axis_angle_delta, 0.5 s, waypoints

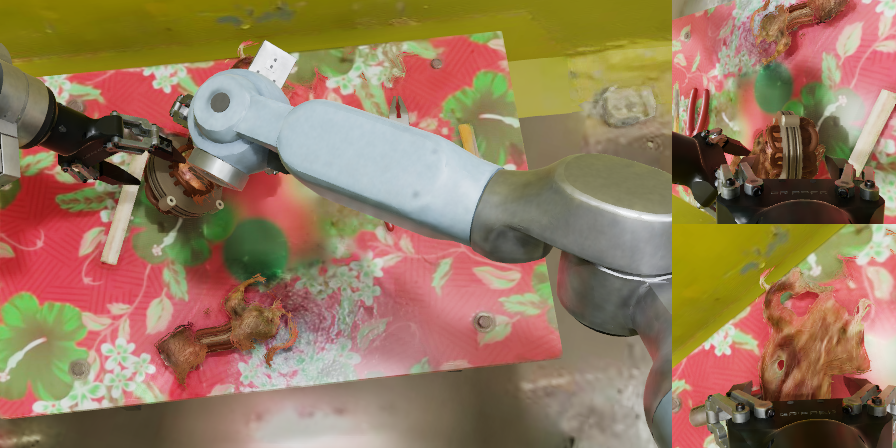R 590 102 34, 36 12 -92, -53 -79 -31, 98. L 538 180 86, -8 -55 -83, -4 83 -55, 72. Camera 121 34 1080, 31 -5 -95, -15 -99 0

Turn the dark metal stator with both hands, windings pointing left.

right position: -0.2 0.2 -0.8; rotation: -0.30 0.55 0.78 0.3; gripper: 9.8
left position: 0.1 -0.3 -0.4; rotation: -0.37 -0.88 0.29 0.2; gripper: 7.2
